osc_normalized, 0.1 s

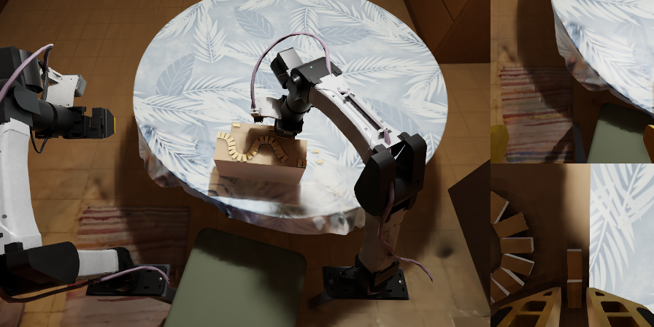R 370 -98 172, 17 19 -97, 98 -12 15, 17. L 279 353 305, 48 -2 -88, 1 -100 3, 93. Camera -112 -23 841, 48 3 -87, 2 -100 -2

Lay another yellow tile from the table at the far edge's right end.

[-0.011, -0.004, 0.062, 0.020, -0.033, 0.002, 0.50, 0.000, 0.000, 0.000, 0.000, 0.000, 0.000, -1.00]
